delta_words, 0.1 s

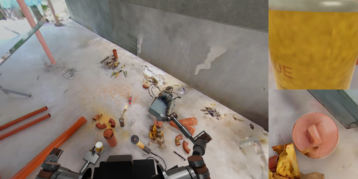R 338 1253 664, -7 88 47, 99 0 13, 72. L -422 1353 341, 34 27 90, 94 1 -35, 72. Camera 1486, 0 73 69, 100 0 0

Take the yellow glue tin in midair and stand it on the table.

R left 4 up 1 tipaway 0 L left 15 down 4 away 6 tipaway 1 ccw 7 tipright 1 close 6
